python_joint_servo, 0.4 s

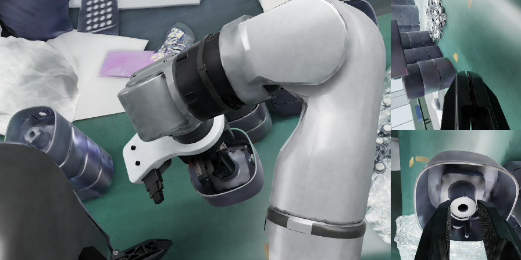R joints -123 -48 92 -27 67 69 43, 210 -60 150, -1 -2 -100, 97 23 -1, 24. L joints 20 61 -13 -38 57 -28 -10, 145 53 67, 39 -80 -46, -21 41 -89, 0. Camera -48 -193 702, 47 25 -84, -9 -94 -33
right.servo_j([-2.144, -0.830, 1.602, -0.466, 1.178, 1.196, 0.749])
right.gripper.move(0.024)
left.servo_j([0.346, 1.068, -0.224, -0.658, 0.989, -0.487, -0.180])
left.gripper.move(0.000)

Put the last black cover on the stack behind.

right.servo_j([-2.201, -0.791, 1.734, -0.007, 0.757, 0.871, 1.272])
right.gripper.move(0.000)
